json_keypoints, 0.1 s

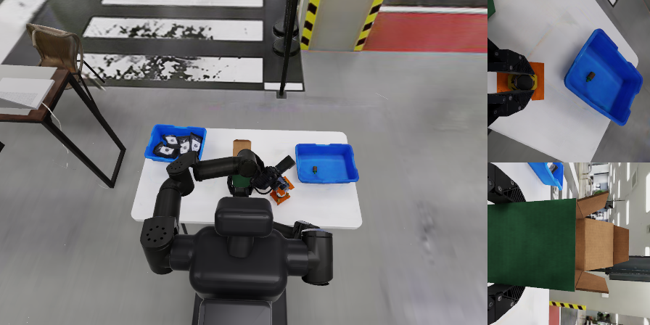R 499 21 106, 100 1 -10, 1 -100 1, 93. L 407 -188 182, 32 -44 -84, -81 -59 0, 25. Camera -150 -28 1323, 50 3 -86, 5 -100 -1
{"right": {"points": [379.2, 19.5, 117.3, 497.8, 77.5, 105.2, 499.4, -35.5, 106.2]}, "left": {"points": [368.1, -134.4, 282.6, 388.7, -200.9, 182.3, 425.2, -174.4, 182.4]}}

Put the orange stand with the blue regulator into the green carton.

{"right": {"points": [379.2, 19.5, 117.3, 498.1, 57.1, 105.4, 499.1, -15.1, 106.0]}, "left": {"points": [371.3, -136.4, 314.2, 403.5, -197.4, 215.5, 419.6, -185.6, 215.4]}}
